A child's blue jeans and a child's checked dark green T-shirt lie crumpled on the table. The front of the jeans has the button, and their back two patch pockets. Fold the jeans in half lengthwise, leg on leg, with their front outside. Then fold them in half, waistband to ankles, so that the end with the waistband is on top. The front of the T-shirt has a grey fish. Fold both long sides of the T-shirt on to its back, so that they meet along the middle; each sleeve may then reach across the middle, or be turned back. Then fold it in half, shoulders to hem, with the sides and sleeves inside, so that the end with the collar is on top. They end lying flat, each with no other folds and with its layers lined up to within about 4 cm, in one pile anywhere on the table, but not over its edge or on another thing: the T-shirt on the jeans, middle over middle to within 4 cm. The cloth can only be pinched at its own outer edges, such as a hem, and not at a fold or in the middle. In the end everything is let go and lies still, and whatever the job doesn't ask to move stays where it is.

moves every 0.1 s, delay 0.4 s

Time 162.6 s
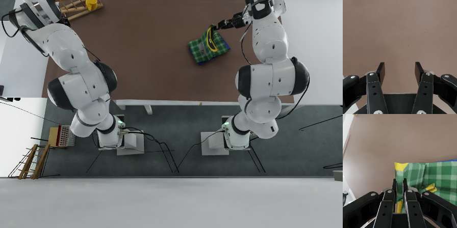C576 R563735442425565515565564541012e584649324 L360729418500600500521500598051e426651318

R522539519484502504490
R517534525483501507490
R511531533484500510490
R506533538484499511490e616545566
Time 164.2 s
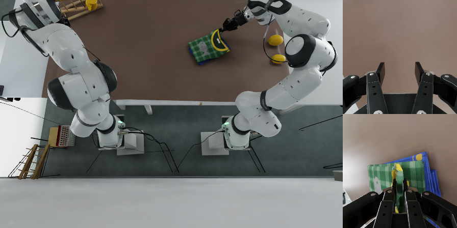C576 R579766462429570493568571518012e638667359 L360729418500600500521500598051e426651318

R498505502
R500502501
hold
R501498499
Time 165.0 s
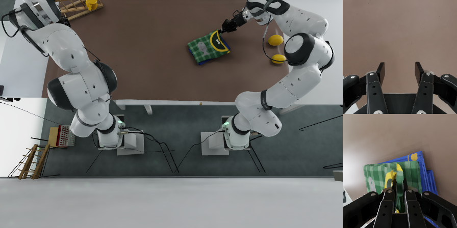C576 R579770462430570489569571515012e639670363 L360729418500600500521500598051e426651318

R500498498
R500498498
R501498498
R501499498
R501499498
R501500498
R501501497
R500501497
R500501497
R500501498
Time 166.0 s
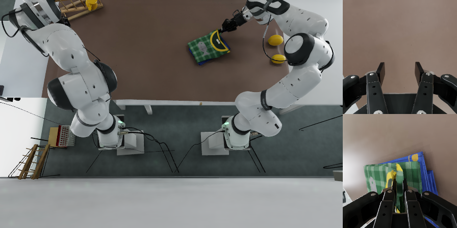C576 R579769462430571489569571516012e639670362 L360729418500600500521500598051e426651318

hold
hold
hold
hold
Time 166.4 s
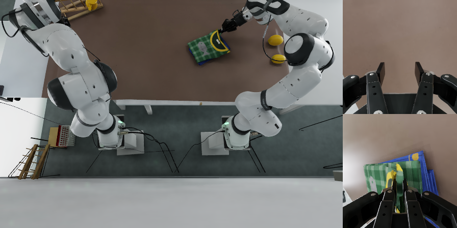C576 R579769462430571489569570516012e639669362 L360729418500600500521500598051e426651318

hold
hold
hold
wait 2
R500499501500500501539
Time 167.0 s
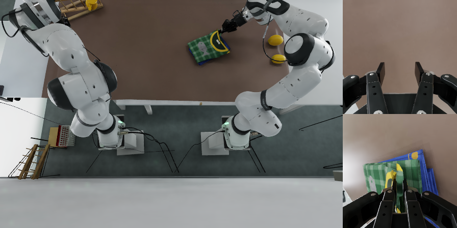C576 R579769461430571489569570515012e639669362 L360729418500600500521500598051e426651318

R501498501500500501539
R502496501501500499539
R503494501501500498527
R506483502502500491516
R510473502503500484500
R523460494504501475500
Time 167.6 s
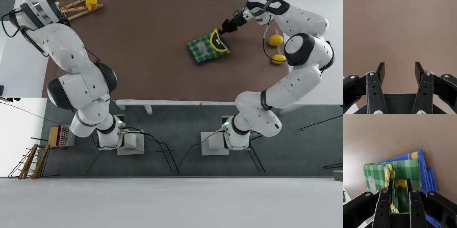C576 R580769461430571489569570515029e639669362 L360729418500600500521500598051e426651318

R534449486505500468500
R547446471505500466500
R557445460504500466500
R565448453504501466500
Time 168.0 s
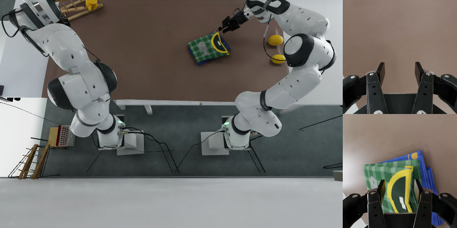C576 R581765462435576491574565516051e635665359 L360729418500600500521500598051e426651318

R569451450503501467500
R564456453503500469500
R559458457503499472500
R547466466502498478500
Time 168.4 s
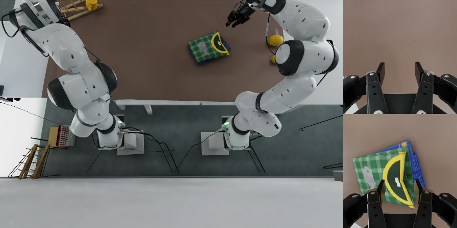C576 R592749457460592496590540518051e620654346 L360729418500600500521500598051e426651318

R537473473502497483500
R524483483501496489500
R515490490500496494500e494500490
R509494494499496497500e502499496
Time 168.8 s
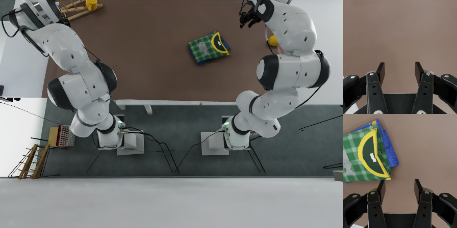C576 R609736445488599499598512516051e601647330 L360729418500600500521500598051e426651318

R505496497499496499500
R502496499499496500500
R500496500499496500500
R499497500499496500500
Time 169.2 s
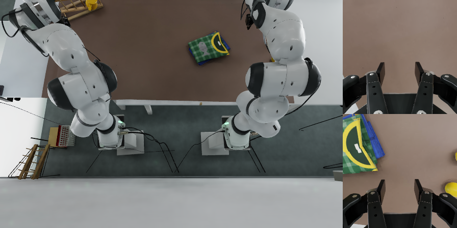C576 R616731440500600501599500515051e592647324 L360729418500600500521500598051e426651318

R499497501
R499498502
R499499503
R500499503
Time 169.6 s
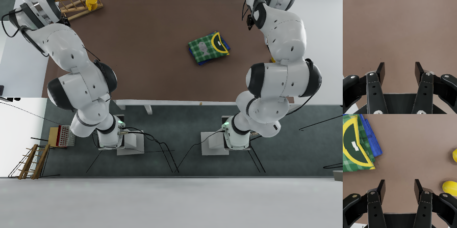C576 R617731439501600500599499517051e592647323 L360729418500600500521500598051e426651318

R500499503
R500500503
R500500502
hold
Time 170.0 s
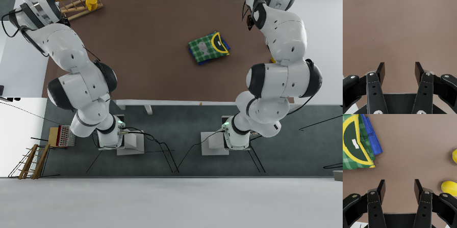C576 R617730439501600500598499519051e593647323 L360729418500600500521500598051e426651318

hold
hold
hold
hold
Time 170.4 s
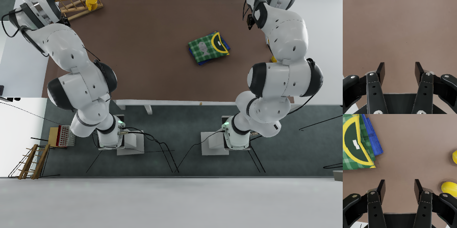C576 R617730440500600500598500519051e594647323 L360729418500600500521500598051e426651318

hold
hold
hold
hold
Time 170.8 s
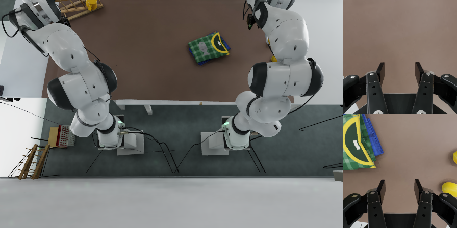C576 R617730440500600500598500519051e594647324 L360729418500600500521500598051e426651318

hold
hold
hold
hold
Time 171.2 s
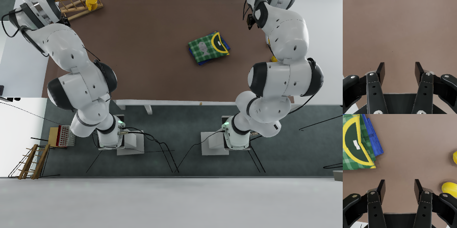C576 R617730440500600500598500519051e594647324 L360729418500600500521500598051e426651318

hold
hold
hold
hold
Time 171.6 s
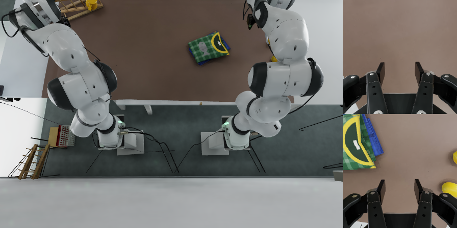C576 R617730440500600500598500519051e594647324 L360729418500600500521500598051e426651318

done
